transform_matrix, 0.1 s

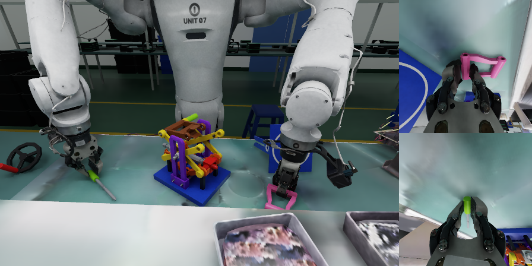R 409 -305 17, -3 -3 -100, -76 65 0, 15. L 476 239 15, 0 0 -100, 88 -48 0, 18. Camera 844 18 394, -87 0 -49, 0 100 0
right matrix: -0.649 -0.761 -0.026 0.409 -0.760 0.649 -0.030 -0.305 0.040 0.000 -0.999 0.017; gripper: 0.015
left matrix: 0.482 0.876 -0.001 0.476 0.876 -0.482 0.001 0.239 0.001 -0.001 -1.000 0.015; gripper: 0.018

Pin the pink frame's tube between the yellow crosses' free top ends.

right matrix: -0.661 -0.750 -0.027 0.406 -0.749 0.662 -0.028 -0.299 0.039 0.002 -0.999 0.055; gripper: 0.000
left matrix: 0.498 0.867 0.000 0.476 0.867 -0.498 0.001 0.238 0.001 -0.001 -1.000 0.055; gripper: 0.000
